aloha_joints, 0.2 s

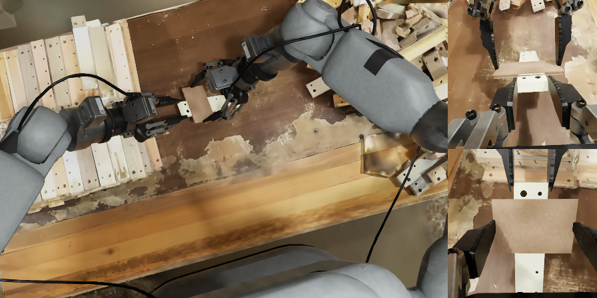R joints -33 58 -21 70 3 -2 -62, 421 -23 81, -6 68 -73, 100 10 1, 75. L joints 31 -49 36 -78 -25 -1 42, 414 17 100, 8 -78 -62, -100 -10 0, 30. Camera 136 4 1257, 15 -4 -99, -26 -96 0
[0.532, -0.854, 0.634, -1.354, -0.429, -0.012, 0.740, 0.30, -0.569, 1.012, -0.369, 1.224, 0.052, -0.039, -1.080, 0.75]

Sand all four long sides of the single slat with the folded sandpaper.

[0.533, -0.854, 0.634, -1.354, -0.429, -0.012, 0.740, 0.00, -0.571, 1.005, -0.370, 1.129, 0.054, 0.051, -1.091, 0.34]
